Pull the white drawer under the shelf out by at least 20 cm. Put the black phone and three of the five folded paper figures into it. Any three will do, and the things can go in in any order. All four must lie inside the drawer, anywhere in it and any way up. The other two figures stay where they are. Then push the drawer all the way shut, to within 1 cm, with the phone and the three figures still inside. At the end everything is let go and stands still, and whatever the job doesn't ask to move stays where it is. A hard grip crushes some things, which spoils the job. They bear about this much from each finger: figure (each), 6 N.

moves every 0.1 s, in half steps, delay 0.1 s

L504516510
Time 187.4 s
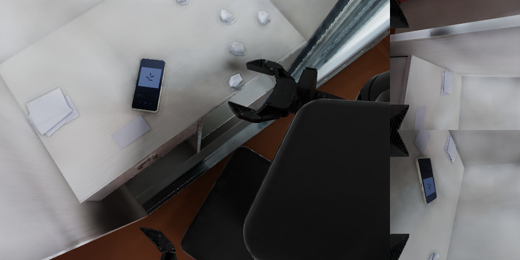C577 R519668324414529542543499590108e641612258 L455667229428528564566501575108e562613142

L511532520500504500500
L521566541500508497500e449544477
L529590558499512499500e431562478
L536604571499516499491
L533606574500512497491
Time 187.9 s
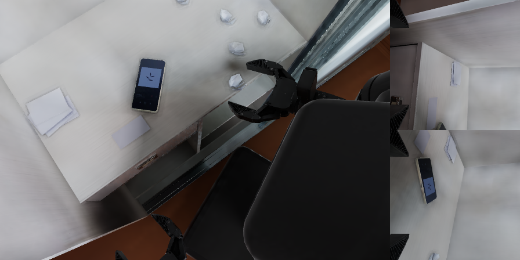C577 R519668324414529542543499590108e641612258 L459682238432530567571501571108e553622140

L528606575500512497493e446582527
L527606577500512497500e437580530
L523604581499514499490
L518602585499512499490
L504592588500510500492
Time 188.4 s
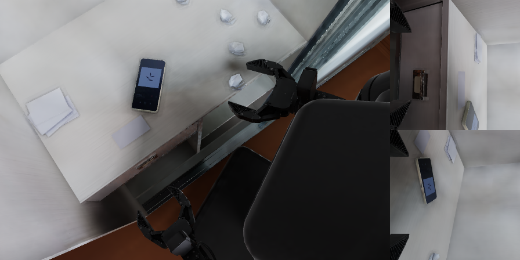C577 R519668324414529542543499590108e641612258 L467710256440532574578500563096e542642150

L493584588500508500500e430568565
L476556576e426554550
L468532567
L474516548
L483508531
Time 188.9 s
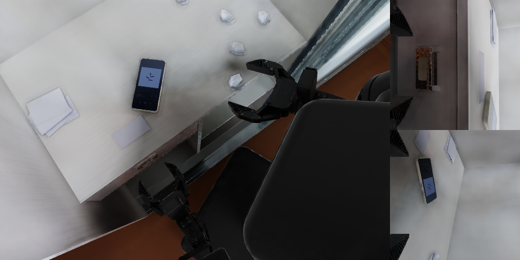C577 R519668324414529542543499590108e641612258 L463725274444532576580500560091e530655163

L493506513e470506498
L497502506e475502491
hold
hold
hold
